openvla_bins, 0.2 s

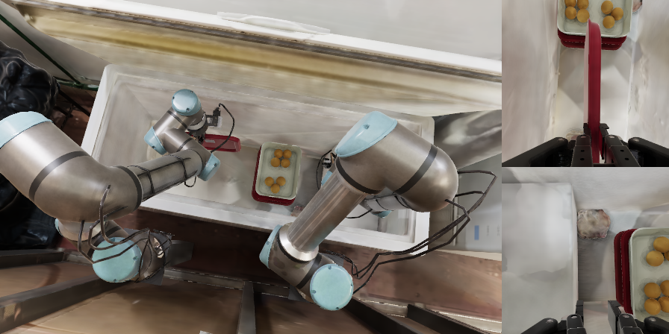R 336 8 1311, 0 21 98, -98 -18 4, 30. L -179 -116 1210, 1 22 98, -10 97 -21, 12. Camera 1748, 0 -21 -98

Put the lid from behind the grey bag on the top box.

128 128 128 128 128 128 89 171 137 131 128 119 89 1
